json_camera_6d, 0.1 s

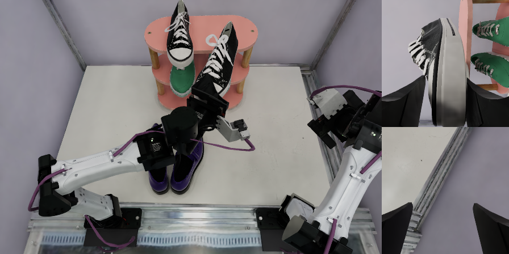R 436 -11 740, 8 -29 95, 70 -67 -26, 88. L 46 -111 659, 53 -73 43, 0 51 86, 48. Camera 947, -2 -51 -86
{"right": {"position": [0.436, -0.011, 0.740], "rotation": [-0.714, -0.683, -0.155, 0.696, -0.668, -0.262], "gripper": 0.088}, "left": {"position": [0.046, -0.111, 0.659], "rotation": [0.850, 0.451, -0.272, 0.004, 0.511, 0.859], "gripper": 0.048}}

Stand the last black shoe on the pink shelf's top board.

{"right": {"position": [0.445, -0.004, 0.745], "rotation": [-0.694, -0.712, -0.104, 0.711, -0.655, -0.256], "gripper": 0.089}, "left": {"position": [0.049, -0.149, 0.669], "rotation": [0.873, 0.399, -0.281, 0.048, 0.504, 0.863], "gripper": 0.005}}
